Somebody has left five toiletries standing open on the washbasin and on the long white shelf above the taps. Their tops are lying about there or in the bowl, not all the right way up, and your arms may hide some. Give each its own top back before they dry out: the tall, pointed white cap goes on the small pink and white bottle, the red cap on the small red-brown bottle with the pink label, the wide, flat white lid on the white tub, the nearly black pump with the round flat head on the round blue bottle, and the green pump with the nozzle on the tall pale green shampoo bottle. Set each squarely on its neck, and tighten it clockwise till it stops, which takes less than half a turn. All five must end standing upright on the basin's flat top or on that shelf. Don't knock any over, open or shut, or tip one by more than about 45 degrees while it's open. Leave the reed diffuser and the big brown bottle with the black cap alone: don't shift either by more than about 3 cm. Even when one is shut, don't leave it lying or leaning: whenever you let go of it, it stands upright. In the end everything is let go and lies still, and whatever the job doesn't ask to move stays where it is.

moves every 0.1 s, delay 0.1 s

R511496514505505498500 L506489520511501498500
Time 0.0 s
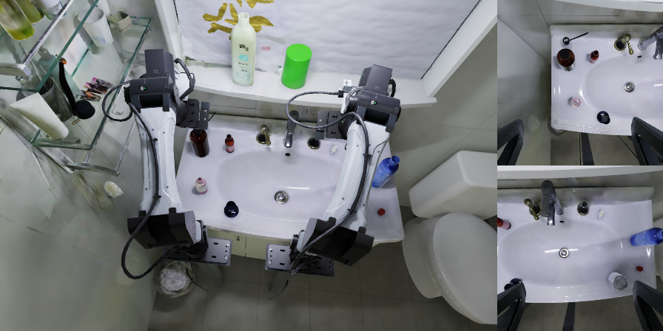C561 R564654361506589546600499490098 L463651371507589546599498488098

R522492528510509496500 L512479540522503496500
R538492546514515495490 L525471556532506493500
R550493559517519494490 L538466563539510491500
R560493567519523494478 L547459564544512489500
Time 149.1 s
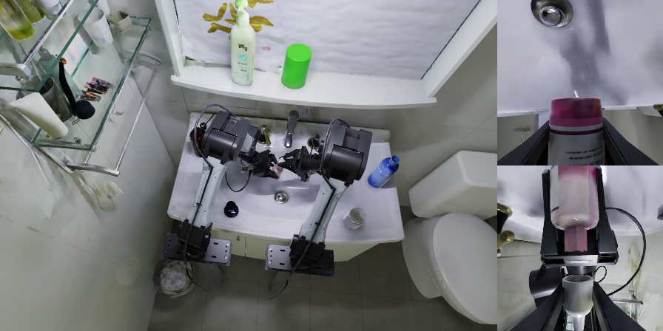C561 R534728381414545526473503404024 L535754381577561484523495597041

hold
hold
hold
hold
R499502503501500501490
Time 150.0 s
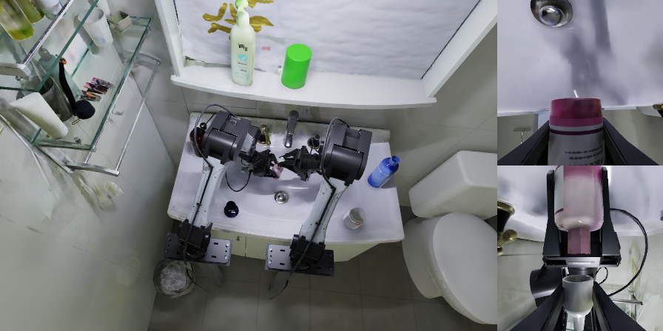C561 R534730382414543527472505404024 L535754381577561484523496597041

R497515504
R497514503
R497515502500500502490
R497513501
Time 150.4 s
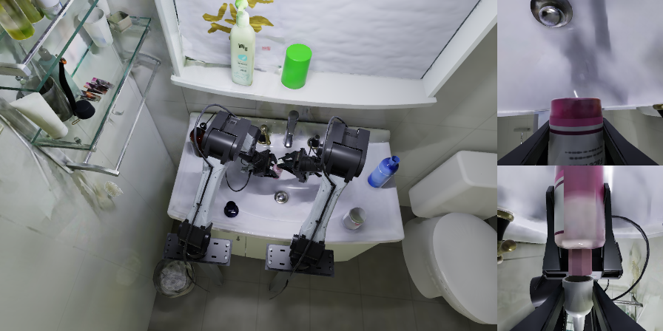C561 R533733383413542527472505404024 L535754381577562484523495597041

R499513501
R500508501
R499505501
R499505501
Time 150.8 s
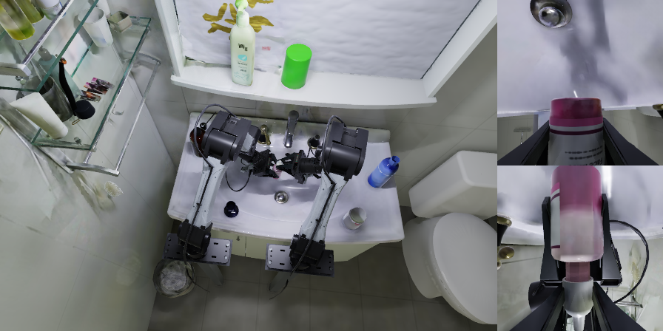C561 R532735382413542527472505404024 L535754381577562484523495597041

R499505501
R499504501
R500504501
R500502500
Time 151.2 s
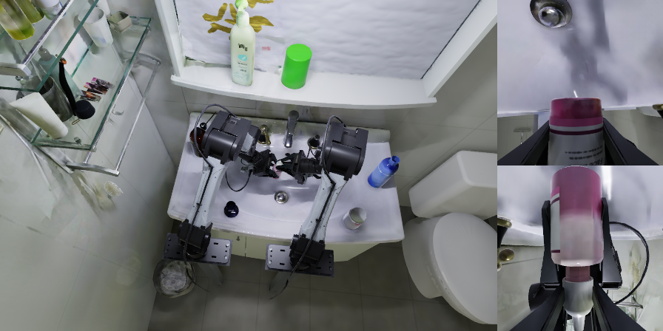C561 R532736382413542527472505404024 L535754381577562484523495597041

hold
hold
hold
R500499501499500501526
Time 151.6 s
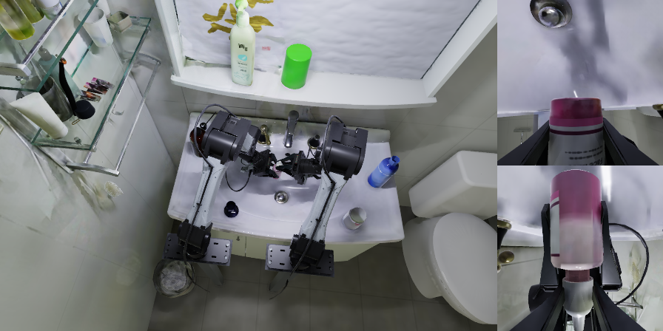C561 R532736382413542527472504404024 L535754381577562484523495597041

R500499501499500501526
R500499501500500501518
hold
hold
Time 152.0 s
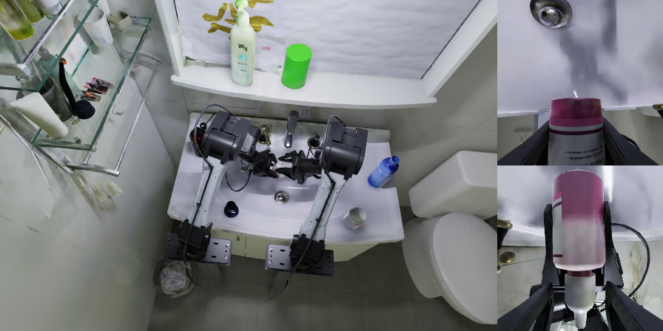C561 R532737383413541527472505404048 L535754381577562484523495597041

hold
R500499498
R500500498499499500500
R500499496
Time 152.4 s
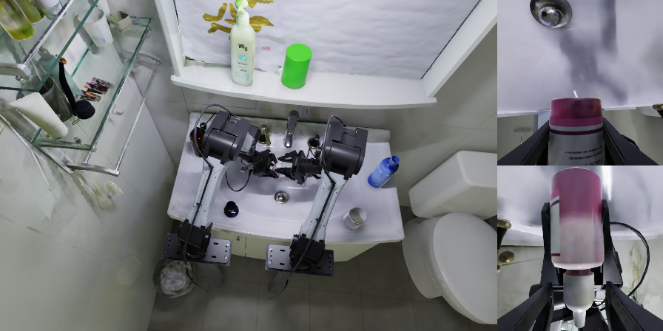C561 R532736383413541527472504404048 L535754381577562484523495597041

R500499494499498500500
R505496491
R509494489499498500500
R518491489501497498500 L499501499
